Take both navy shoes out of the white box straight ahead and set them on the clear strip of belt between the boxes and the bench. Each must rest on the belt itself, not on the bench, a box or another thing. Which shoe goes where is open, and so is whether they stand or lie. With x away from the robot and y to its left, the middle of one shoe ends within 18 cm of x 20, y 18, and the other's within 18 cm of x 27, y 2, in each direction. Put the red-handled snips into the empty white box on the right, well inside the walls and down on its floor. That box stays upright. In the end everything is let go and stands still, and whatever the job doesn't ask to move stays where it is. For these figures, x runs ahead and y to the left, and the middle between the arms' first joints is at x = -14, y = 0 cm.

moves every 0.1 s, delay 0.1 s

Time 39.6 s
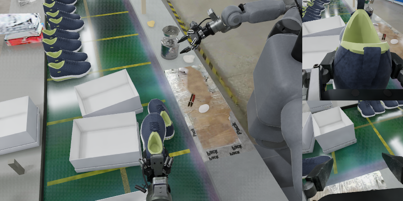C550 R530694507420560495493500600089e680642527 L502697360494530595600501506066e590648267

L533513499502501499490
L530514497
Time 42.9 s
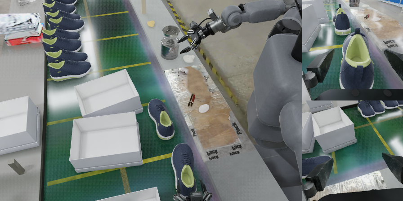C550 R530694507420560495493500600089e680642527 L535733345495527596600500505087e596643265

L502487496
L502487495
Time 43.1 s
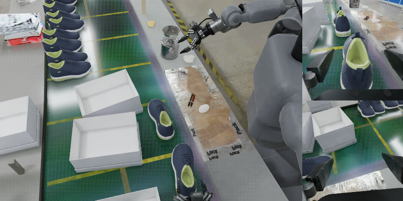C550 R530694507420560495493500600089e680642527 L535731344495527596600500505087e596640265

L502484495
L502481494
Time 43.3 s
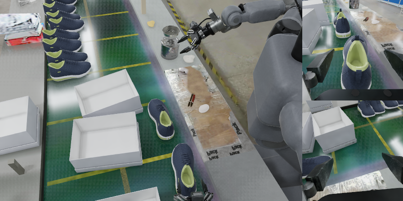C550 R530694507420560495493500600089e680642527 L535728343496527596600500505087e596637265

L502481494
L501482495
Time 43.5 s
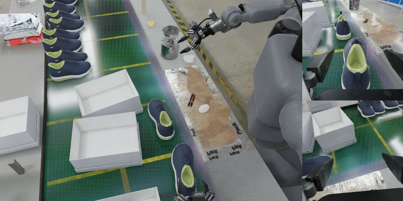C550 R530694507420560495493500600089e680642527 L535724341495527596600500505087e597634265

L501489498
L501497499
